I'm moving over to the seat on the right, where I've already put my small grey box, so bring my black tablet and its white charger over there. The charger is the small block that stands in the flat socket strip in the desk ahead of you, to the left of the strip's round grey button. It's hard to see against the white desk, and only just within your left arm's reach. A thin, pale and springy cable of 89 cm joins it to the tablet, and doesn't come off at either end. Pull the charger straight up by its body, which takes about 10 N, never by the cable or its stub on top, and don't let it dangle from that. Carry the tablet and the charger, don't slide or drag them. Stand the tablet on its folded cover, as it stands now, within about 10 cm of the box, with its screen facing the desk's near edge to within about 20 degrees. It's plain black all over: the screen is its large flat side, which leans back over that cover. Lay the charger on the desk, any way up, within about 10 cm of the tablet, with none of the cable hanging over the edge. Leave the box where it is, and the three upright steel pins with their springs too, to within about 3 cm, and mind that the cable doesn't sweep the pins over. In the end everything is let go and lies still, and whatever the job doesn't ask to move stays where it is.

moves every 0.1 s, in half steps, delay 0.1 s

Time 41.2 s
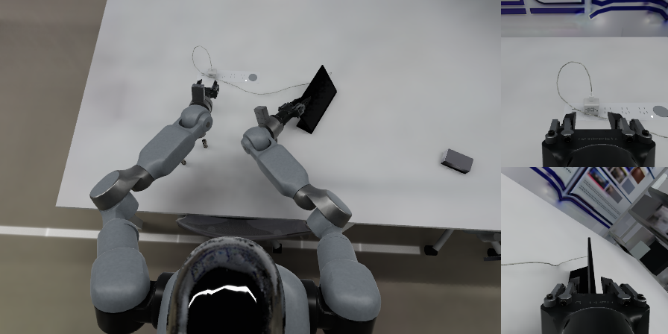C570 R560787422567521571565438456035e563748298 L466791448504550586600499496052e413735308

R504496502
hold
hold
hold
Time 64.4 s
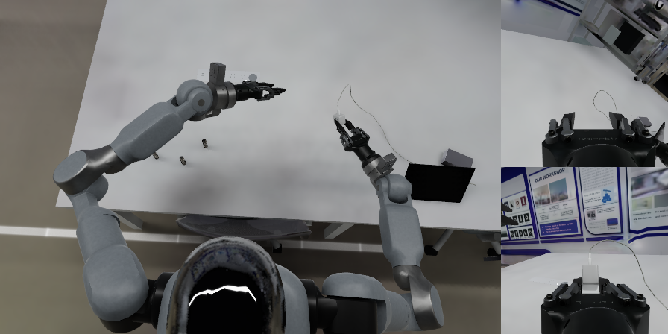C570 R587768387459511591591513539025e614745235 L530735404580543542560449438056e399712315

R561536422465530493490e504474407 L497502494
R563538422465532495490 L500504498
R565536422465532493490 L500502500e490466505
R565538422465532493490 Le489460507
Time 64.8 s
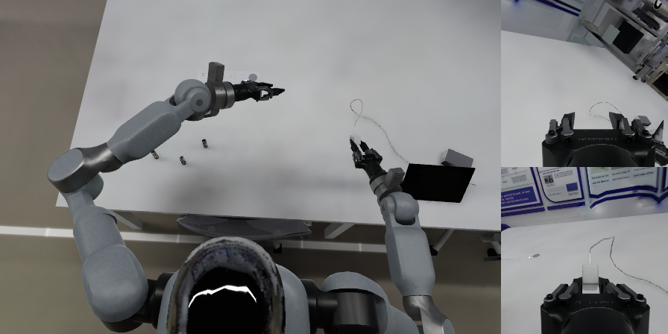C570 R601777371483537591598516512025e616740217 L530735403580543541560449438056e398709315

R565536426467532493490 L496502502
R565536426467532495490 L498504498
R565538426465532495490e510476477
R569538425465532495490e517474488 Le493464507
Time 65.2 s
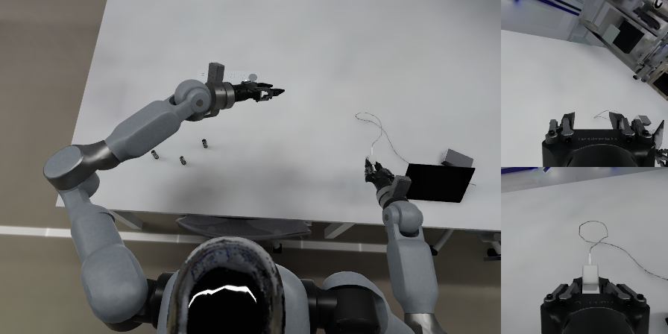C570 R615785356507560580598511483025e614737208 L530735403580544541560449438056e397705315

R569538425465530491490 Le493462507
R559552438471526495490
R546564452478520496490e519484512
R529570467484514497490e521482512
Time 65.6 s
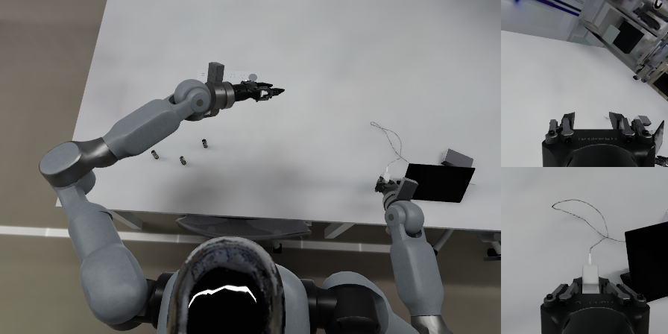C570 R628793342524575561592502461025e617733207 L530735403580544541560449438056e396701316

R513558485492506497490 Le496472504
R503538494 Le497470506
R502524496e527470512
R502512500e527468510
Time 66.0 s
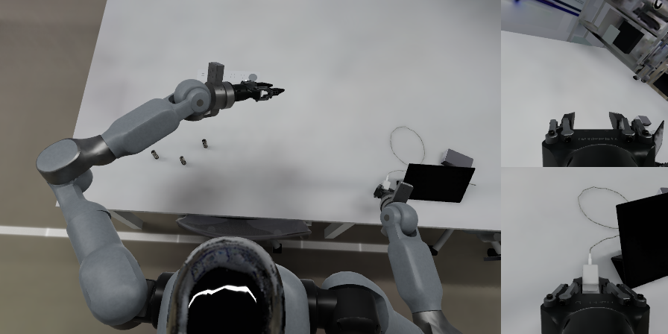C570 R630803340528578556590499457025e620731209 L530735403580544541560449438056e396698317

R505508493
R501508494
R502506496
R502504498
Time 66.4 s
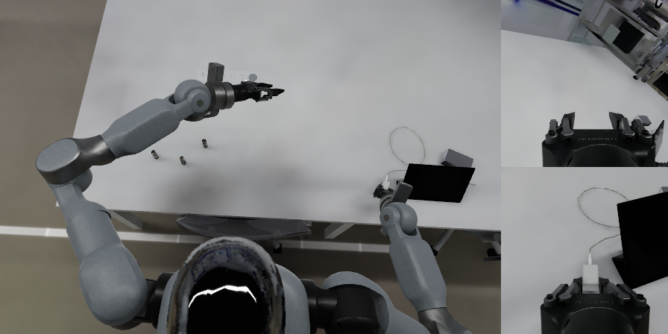C570 R630803340528578556591498458025e623728211 L530735403580544541560449438056e396698317

R504504498
R502502498
hold
R500506500
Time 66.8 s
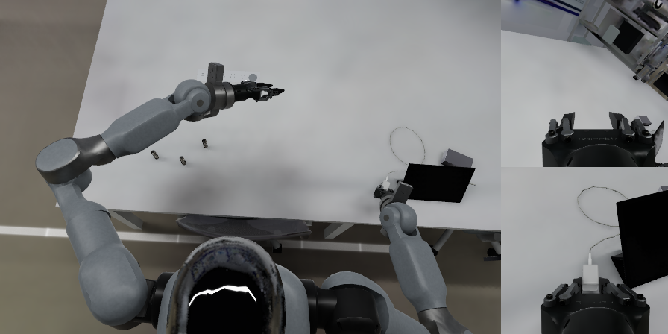C570 R631804340528578556590498457025e623727211 L530735403580544541560449438056e396698317

R500512500
R500508500e527464514
R500508500e536454517
R504510498
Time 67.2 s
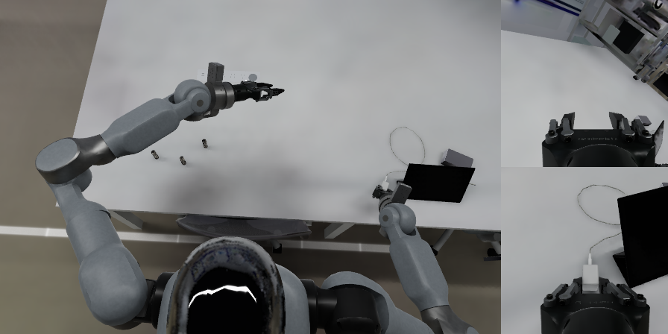C570 R630805340528578556590499457025e625725212 L530735403580544541560449438056e396698317

R500512496
R500508502e517476512
R500510504502498502490e520472516
R502508500
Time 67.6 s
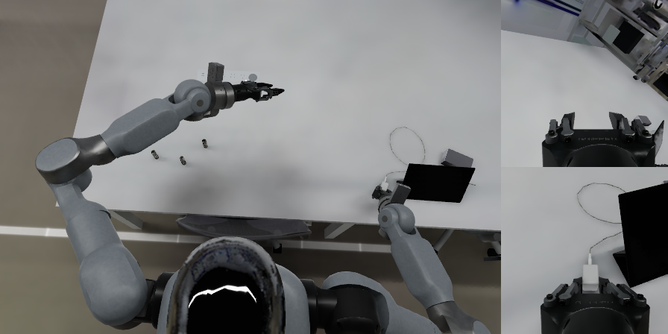C570 R630807340528578557590499457025e629720215 L530735403580544541560449438056e396698317

R500500500
R500500500500500500490
hold
hold
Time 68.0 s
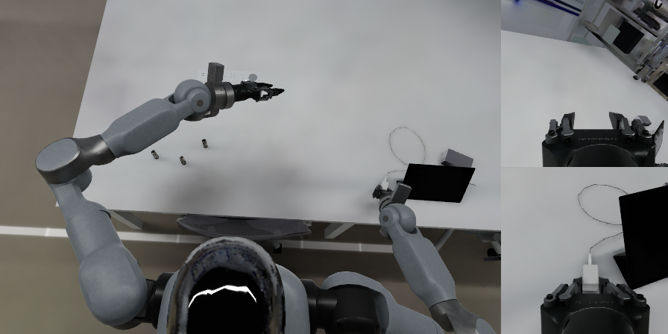C570 R631807341527577557591499458025e630719215 L530735403580544541560449438056e396698317

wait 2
R500502500500500500522
R500500500500500500522
R500500500500500500520
R500500500500500500507
hold
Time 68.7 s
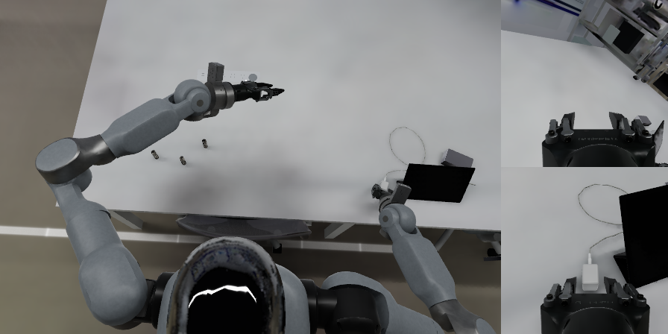C570 R631807341527577557591499458046e630719215 L530735403580544541560449438056e396698317

hold
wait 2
R495486490
R492472481
R479438464
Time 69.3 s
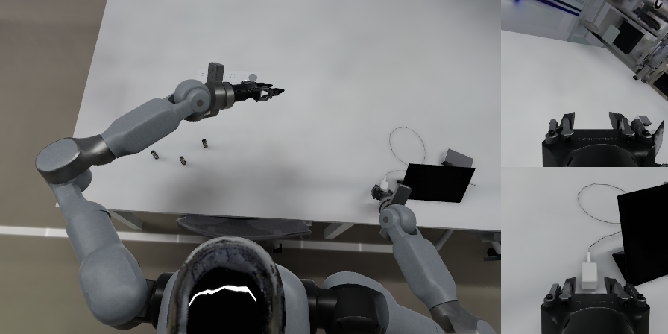C570 R630805338527578557591499458046e630715212 L530735403580544541560449438056e396698317

R469412451e510424453
R457394450e499434444
R454390454
R459406464
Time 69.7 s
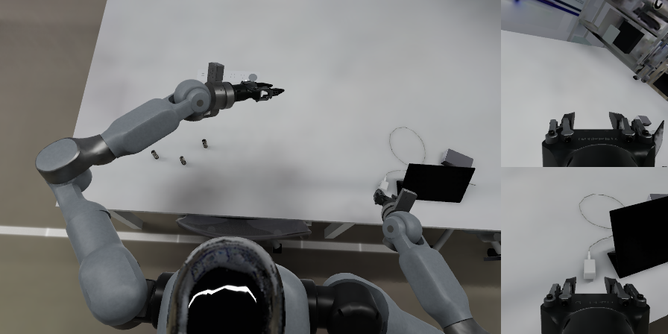C570 R625788329528578557591499457046e631706205 L530735403580544541560449438056e396698317

R465422473e486472461
R476448482e500460482
R485466489
R493484495
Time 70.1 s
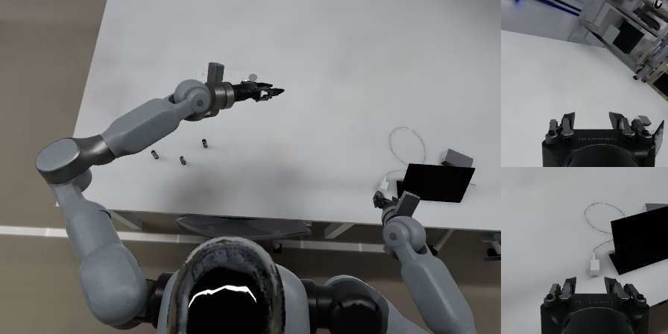C570 R619774324527577557591499458046e628701197 L530735403580544541560449438056e396698317

R496494498e502488500
Re504488502
hold
hold
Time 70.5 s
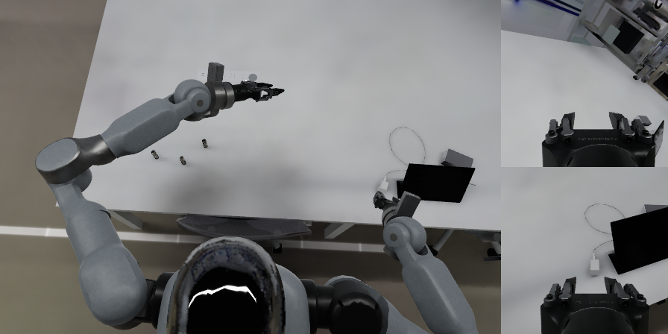C570 R619774324527577557591499458046e628700197 L530735403580544541560449438056e396698317

hold
hold
hold
hold
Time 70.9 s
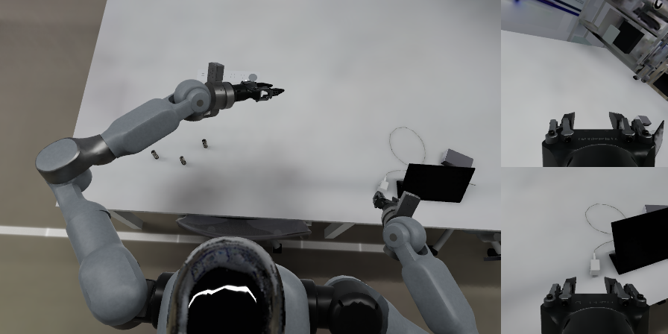C570 R619773324527577557591499458046e628700197 L530735403580544541560449438056e396698317

hold
hold
hold
hold
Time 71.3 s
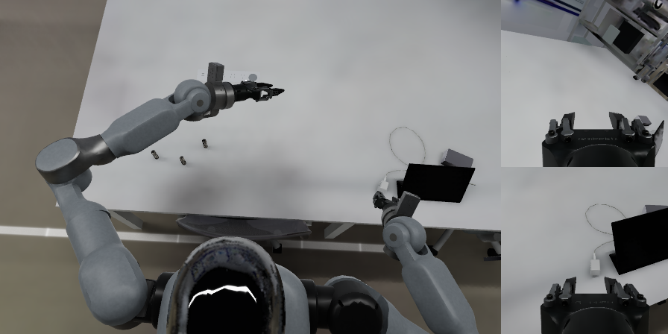C570 R618773324527577557591499458046e628700197 L530735403580544541560449438056e396698317

hold
hold
hold
hold
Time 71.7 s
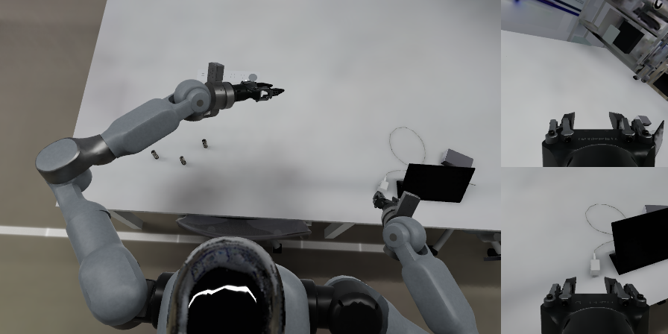C570 R618773324527577557591499458046e628700197 L530735403580544541560449438056e396698317

hold
hold
hold
hold
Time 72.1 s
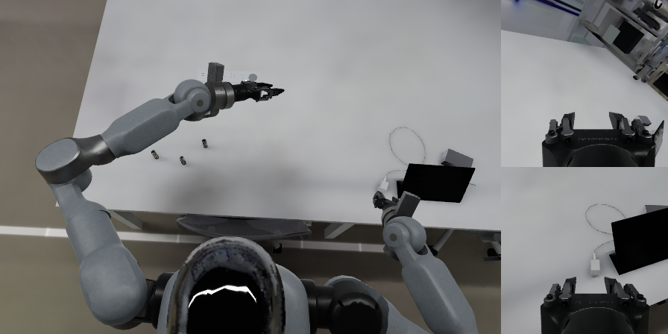C570 R618773324527577557591499458046e628700197 L530735403580544541560449438056e396698317

done
